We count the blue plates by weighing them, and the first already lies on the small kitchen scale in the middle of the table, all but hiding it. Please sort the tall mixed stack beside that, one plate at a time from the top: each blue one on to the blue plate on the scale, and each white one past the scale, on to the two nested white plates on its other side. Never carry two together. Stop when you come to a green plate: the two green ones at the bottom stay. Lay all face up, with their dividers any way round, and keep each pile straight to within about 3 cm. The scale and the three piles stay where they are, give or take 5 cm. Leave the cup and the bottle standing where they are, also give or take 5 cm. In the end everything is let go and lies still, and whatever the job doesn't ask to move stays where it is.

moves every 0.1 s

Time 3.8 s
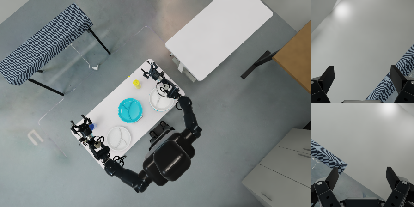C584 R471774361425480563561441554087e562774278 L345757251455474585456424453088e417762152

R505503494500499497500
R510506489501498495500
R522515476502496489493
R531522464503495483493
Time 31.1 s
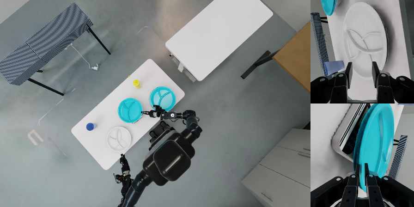C584 R462847261419557514443418508011e575794253 L417836156466558574476419553035e442742086

hold
hold
hold
R503499500
R505496499
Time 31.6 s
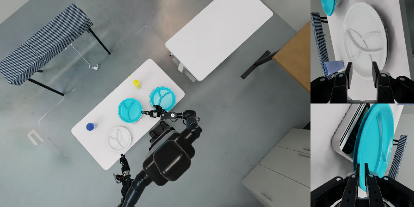C584 R463847261419557514443418508011e576794253 L417836156466558574476419553035e442742086

R510492499500500500505
R514490499500500500505
R525486501500502499508
R534481502500503499505
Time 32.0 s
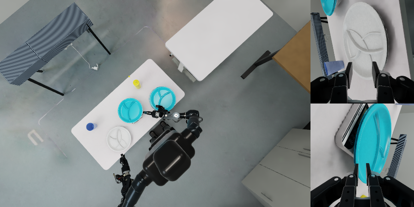C584 R468843260419557514443418508016e581792253 L417836156466558574476419553035e442742086

R549480507500505500500
R560482511499507500500
R566485514499508499496
R567484514500508499500e553452498
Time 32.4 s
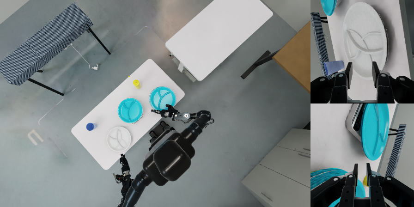C584 R493833265421556523446417515017e604779251 L417836156466558574476419553035e442742086

R568488514500508499495e548445497
R569493513500507498500
R570501514500508498500
R570506514500508498500
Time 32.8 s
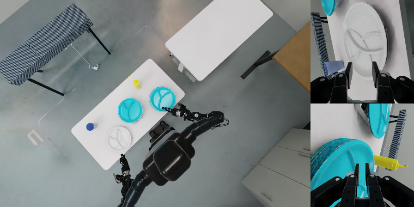C584 R519829272423555532449417521014e619757249 L417836156466558574476419553035e442742086

R568510512499508497500
R566510512499507497500
R554509509499506498500
R545508508500505498500
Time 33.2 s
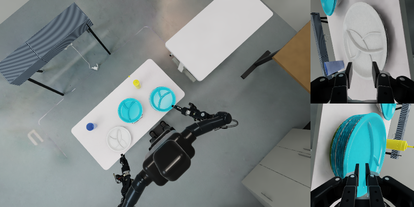C584 R540831276427556538450417526014e623744248 L417836156466558574476419553035e442742086

R529505505500503499500
R520504504
R509502502
R504502501e502500495
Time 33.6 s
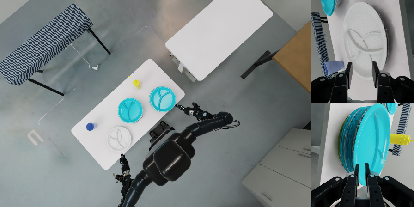C584 R548832278428557540450418527014e623741248 L417836156466558574476419553035e442742086

Re502501495
hold
hold
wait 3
R499511500
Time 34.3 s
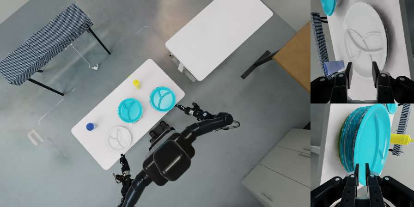C584 R548833278428557540450418527014e624742246 L417836156466558574476419553035e442742086

R498522501
R492519505
R487511508
R489504506
